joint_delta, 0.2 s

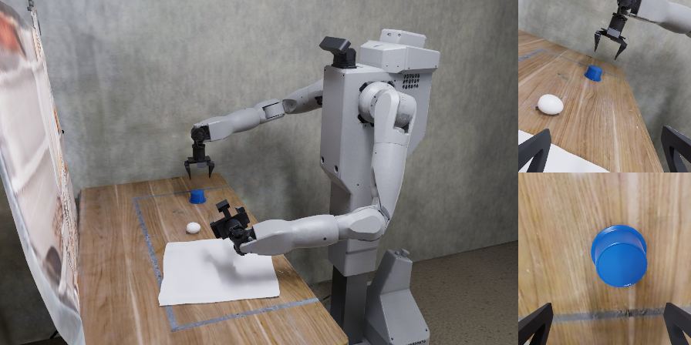R joints -39 -61 48 85 19 -21 83, 581 -451 123, 0 0 -100, 100 -9 0, 89. L joints 20 22 -18 -73 30 17 80, 599 82 157, 0 -100 1, -93 0 36, 89. Torso joints -187. Base. Head 0 50. Camera 998 1611 904, -31 -89 -34, -94 33 0

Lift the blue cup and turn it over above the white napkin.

B503501500
